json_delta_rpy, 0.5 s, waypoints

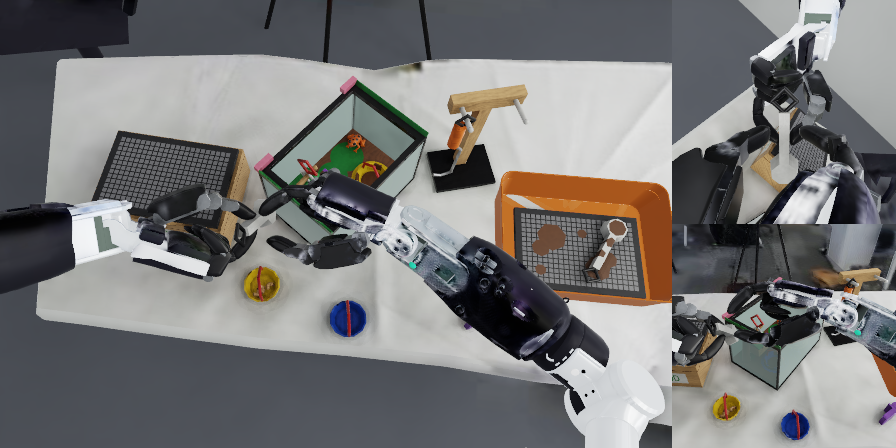R 345 84 223, -14 94 -30, 75 30 59, 26, tips 20 1 148, 13 51 146, 0 30 93, -13 21 91, -33 33 92. L 359 111 191, 57 -68 -47, -77 -25 -58, 8, tips 18 20 145, 29 54 135, 28 31 78, 40 30 74, 52 31 72. Camera 143 -19 770, 37 5 -93, 12 -99 0

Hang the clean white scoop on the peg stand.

{"right": {"position": {"x": -5.1, "y": 28.2, "z": -9.4}, "rotation": {"roll": 0.2, "pitch": 0.0, "yaw": 0.0}, "grip": 0.32, "thumb": {"thumb_x": 0.0, "thumb_y": 0.1, "thumb_z": 0.0}, "index": {"index_x": -0.1, "index_y": -0.9, "index_z": -0.3}}, "left": {"position": {"x": 0.1, "y": 0.1, "z": -0.1}, "rotation": {"roll": 0.1, "pitch": 0.0, "yaw": 0.0}, "grip": 0.00, "thumb": {"thumb_x": 0.0, "thumb_y": -0.6, "thumb_z": 0.2}, "index": {"index_x": 0.0, "index_y": 0.1, "index_z": 0.0}}}
